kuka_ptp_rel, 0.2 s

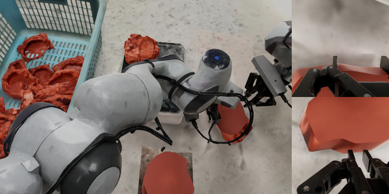R joints -9 28 -10 -117 34 121 30, 508 -382 45, -15 48 -86, 96 28 -1, 20. L joints -33 52 -19 -84 16 140 24, 494 -251 15, 2 -13 -99, 99 16 0, 73. Camera 77 -4 954, 46 -3 -89, -7 -100 0

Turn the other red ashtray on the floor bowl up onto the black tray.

R: PTP_REL {A1 0.14, A2 -2.18, A3 0.06, A4 -3.92, A5 3.02, A6 2.90, A7 1.71}
R: GRIP(19.7)
L: PTP_REL {A1 1.78, A2 0.15, A3 -1.47, A4 -0.34, A5 0.53, A6 -0.37, A7 5.54}
L: GRIP(72.8)
